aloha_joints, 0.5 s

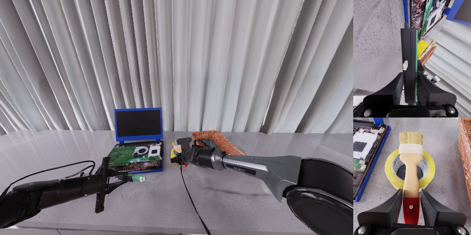R joints 38 108 -73 -43 26 57, 429 -57 61, 69 15 -71, 22 -98 1, 30. L joints 16 71 -30 -79 55 -11, 281 190 109, 59 -66 -46, 66 7 75, 23. Camera 1 -14 472, 93 -1 -37, -2 -100 0
[0.278, 1.231, -0.532, -1.383, 0.951, -0.192, 0.23, 0.656, 1.882, -1.277, -0.752, 0.448, 0.986, 0.30]

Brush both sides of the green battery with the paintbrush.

[0.278, 1.231, -0.532, -1.383, 0.951, -0.193, 0.00, 0.658, 1.883, -1.276, -0.749, 0.437, 0.991, 0.00]
